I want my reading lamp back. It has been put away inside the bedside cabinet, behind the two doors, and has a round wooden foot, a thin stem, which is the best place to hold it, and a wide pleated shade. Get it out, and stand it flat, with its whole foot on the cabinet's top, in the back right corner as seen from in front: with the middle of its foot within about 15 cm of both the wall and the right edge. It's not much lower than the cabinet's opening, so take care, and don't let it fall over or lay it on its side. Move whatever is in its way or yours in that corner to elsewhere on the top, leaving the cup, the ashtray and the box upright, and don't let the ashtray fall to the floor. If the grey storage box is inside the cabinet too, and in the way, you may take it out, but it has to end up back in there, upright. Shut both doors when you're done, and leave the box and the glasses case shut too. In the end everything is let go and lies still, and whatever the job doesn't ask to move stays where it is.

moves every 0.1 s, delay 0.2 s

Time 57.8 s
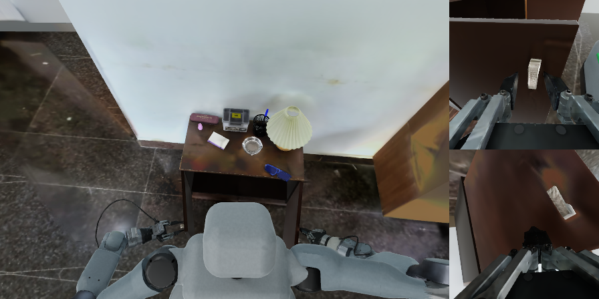C561 R579816328440559554422472444000e639687259 L453820331588535532534502406036e382742233

R464493517504501504500 L539496509501493497500
R465493519504501503500 L538496511501493497500e517521489
R466493520504502503500 L538496512501493497500e518524490
R467492522505502504500 L537496516501492497500
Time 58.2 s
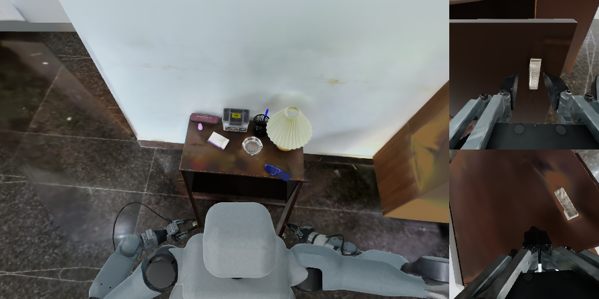C561 R567816333440555558421471446000e642694261 L467820335585532542544501410036e387748228

R468492524505502504500 L536496518501492497500
R469493525505502503500 L535496519501492497500
R471492527505502502500 L533496522500492497500
R473491529505502503500 L532496524500492498500
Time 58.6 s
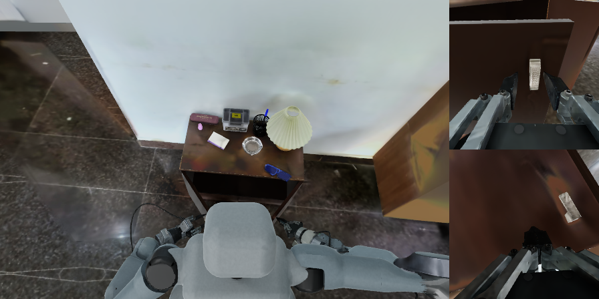C561 R557816341441551563420471448000e645703266 L480820342579530553555500417036e395757225

R475490530505502503500 L530496525501492498500
R478491532505502502500 L529496526501491498500
R481491533505503502500 L527497528501491498500
R482491534506503502500 L526496529501492498500
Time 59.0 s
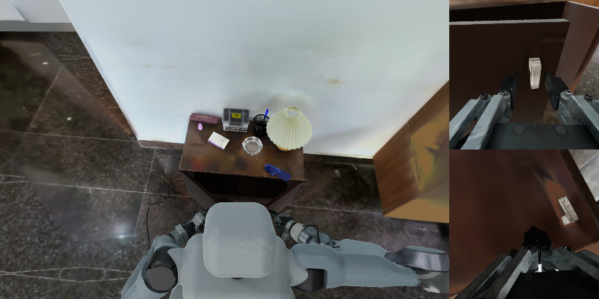C561 R548816351442547567418472450000e646714272 L491820351573529563566499424036e404769225

R485491535506503502500 L523496531501492499500
R488492536505504502500 L521497532501491499500e535531510
R490492537505504502500 L520497533501491498500e536529512
R491492536505504501500 L517498534500491498500
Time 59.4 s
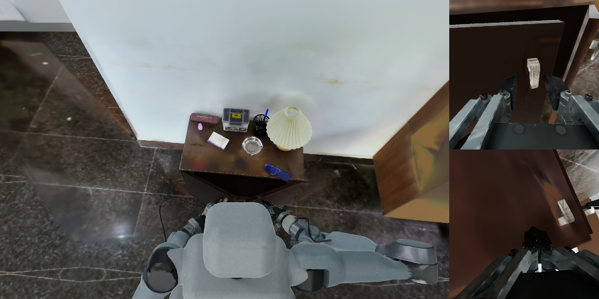C561 R542816363445543571417473452000e646725278 L500819364564527572575499434036e416781228

R493492535505504501500 L515500535500491499500
R495491526504503501500 L511500526500494500500
R498491523504502501500 L509500519500496500500e507512517
R499492524504503501500 L506500518500496500500e502510517
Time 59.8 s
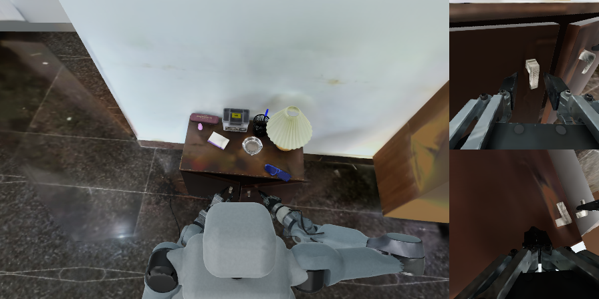C561 R539816374449540576414474455000e645734285 L506819377555526580583498444036e428791234

R499491524504503501500 L506500518500496500500
R499491520503502501500 L505500518500495500500
R499491513503501501500 L503500511500497500500
R499492508 L502500504e495502507
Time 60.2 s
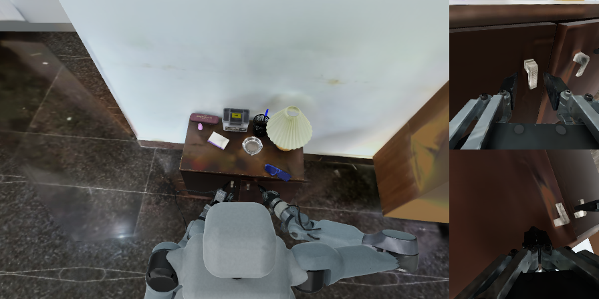C561 R539816381451538579413476457000e644737288 L508819384549526583586498450036e431795239

R504488493 L493495494e484494498
R508486483 L489492486
R509487479 L490492481
R502490488 L494495489
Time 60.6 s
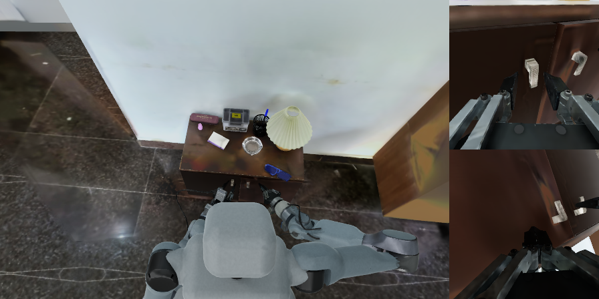C561 R541814381452536580412476458000e644736287 L507818383548526584587498451036e430795240

R502489492501500501536 L495496491e487493495
R503488492501500501536 L495496491e486492495
R504489491501500501529 L497497489
R502490493501500501511 L497496491
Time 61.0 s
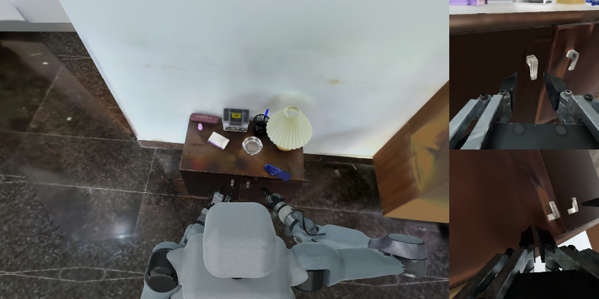C561 R544812375452537580412476458016e646731283 L504817379547526584587498451036e425791235

R502491495 L497497494
R501491496 L497497496
R500491497 L498498496
R500491497 L498498496
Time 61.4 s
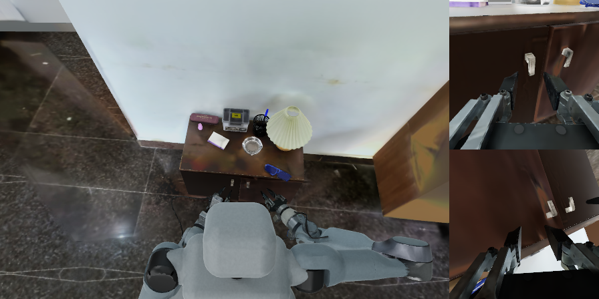C561 R545811372452537580412476458036e646728280 L503816375548526584587498451036e423788233

R500491498 L498498496
R500492498 L498498496
R499492499 L499498497
R499493500
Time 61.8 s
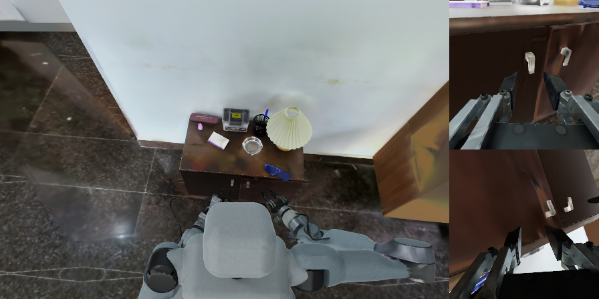C561 R546810370452537580412476458036e646726279 L502815374548526584587498451036e422787232

R498493501
R498493502
R498493502
R498494502
R498494502
R498493502
R498493502
R498493502
R498493502
R498494503
R498495503
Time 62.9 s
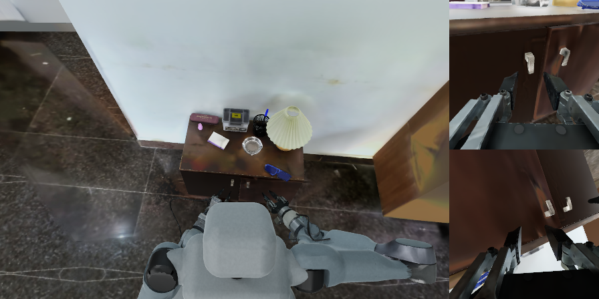C561 R547810370452537580412476458036e647725278 L502815373548526584587498451036e422787231

R499496502
R499496502
R499496502
R499497502
R499497502
R499497502
R499497502
R499497502
R499497502
R499498501
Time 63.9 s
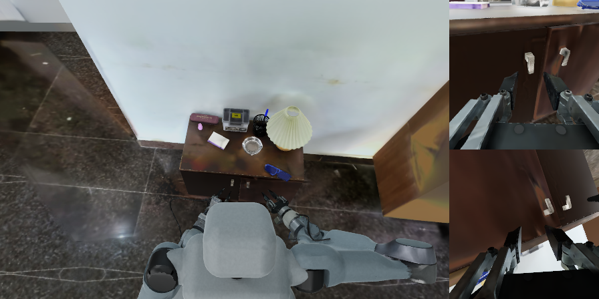C561 R546809370452536580412476458036e647725278 L502815373548526584587498451036e422787231

hold
hold
hold
hold
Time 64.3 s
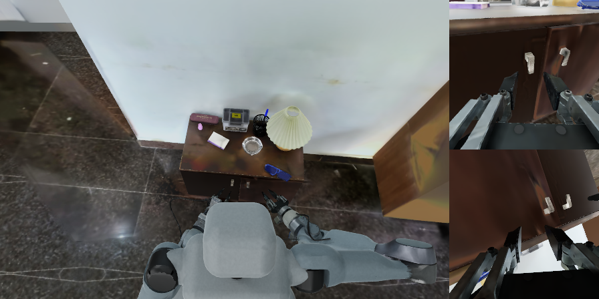C561 R546808370452536580412476458036e647725278 L501815373548526584587498451036e422787231

hold
hold
hold
hold
